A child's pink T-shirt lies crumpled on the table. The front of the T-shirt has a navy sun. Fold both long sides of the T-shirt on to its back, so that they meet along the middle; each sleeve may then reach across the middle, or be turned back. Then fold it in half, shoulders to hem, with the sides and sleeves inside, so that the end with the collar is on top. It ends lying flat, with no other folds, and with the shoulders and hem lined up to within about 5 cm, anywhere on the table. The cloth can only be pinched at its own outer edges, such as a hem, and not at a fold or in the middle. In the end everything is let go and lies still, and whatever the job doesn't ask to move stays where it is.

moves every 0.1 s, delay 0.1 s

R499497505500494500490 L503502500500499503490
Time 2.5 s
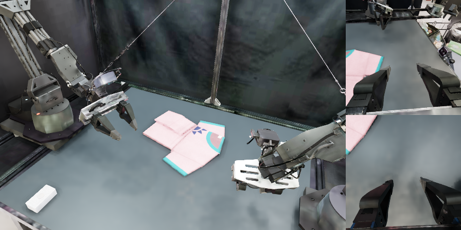C535 R553634358494592540599510492054 L473607384574538445443493418054

R499494510500488500490 L507504500500497505490
R498491512500487501495 L509503500500497506494
R500490514501487501500 L512500499500497505500
R499490514501486501500 L513500499500496505500
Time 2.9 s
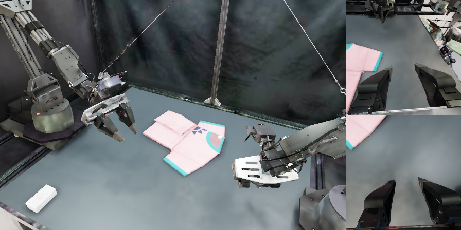C535 R553632361489592539599509507045 L473610384572544447446488417045

R498490514500487502500 L513500500500496505500
R498490514500487502500 L513500500500496505500
R498490515500486502500 L514500499500496505500
R498490513500487502500 L514499500500496504500
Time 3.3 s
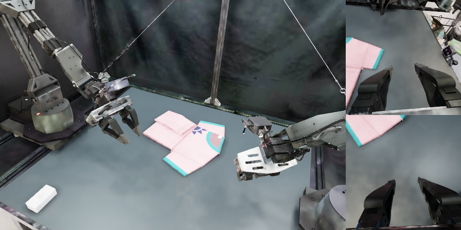C535 R553629365481591536596509526045 L476612384571550450451484414045

R498490513500488502500 L514499501501495504500
R497489513501487502500 L514499500501495504500
R496489514501488502500 L514499500500495504500
R495487515500487503500 L514498499500496504500
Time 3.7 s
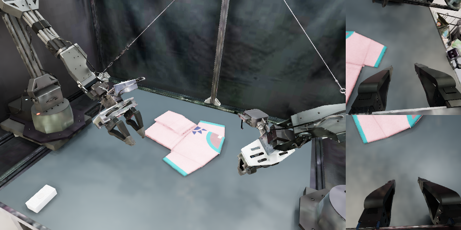C535 R553627369475591533589508544045 L480614385569556455457482411045

R494485516500486504500 L514499499500495504500
R493485517501489504500 L513498499501496504500
R492484517501489504500 L513498499501496504500
R491483517501487504500 L514498498500495504500
